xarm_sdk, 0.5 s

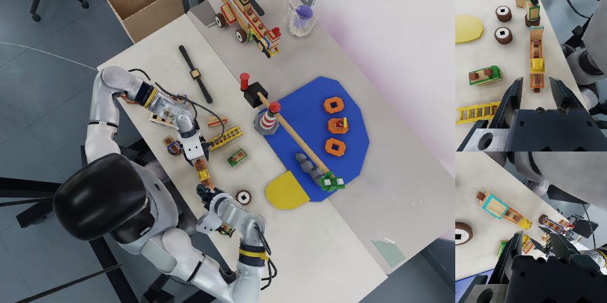R 145 -71 137, -14 61 -78, -38 69 61, 43. L 180 17 80, -22 -66 -71, -95 32 0, 43. Camera 177 -135 900, 11 15 -98, 78 -63 0
right.set_servo_cartesian([144.9, -70.5, 136.7, 141.7, 7.7, -157.5])
right.set_gripper_position(446)
left.set_servo_cartesian([180.1, 17.0, 80.1, 179.7, -44.4, -108.3])
left.set_gripper_position(444)

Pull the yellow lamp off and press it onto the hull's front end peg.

right.set_servo_cartesian([127.5, -62.5, 118.1, 156.6, 8.6, -133.6])
right.set_gripper_position(459)
left.set_servo_cartesian([180.2, 17.0, 79.9, 179.8, -44.3, -108.4])
left.set_gripper_position(452)
